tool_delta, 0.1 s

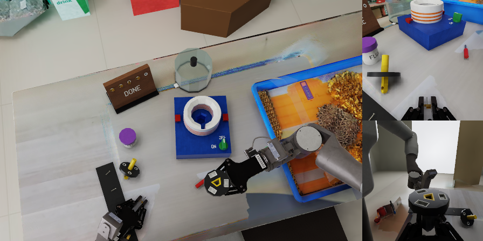R 81 820 143, -89 -1 -45, -45 -1 89, 20. L -112 974 128, 54 35 77, 82 0 -57, 12. Camera 985, 0 93 36, 100 0 0

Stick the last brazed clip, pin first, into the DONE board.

R500500500500500500480 L500500500500500500493
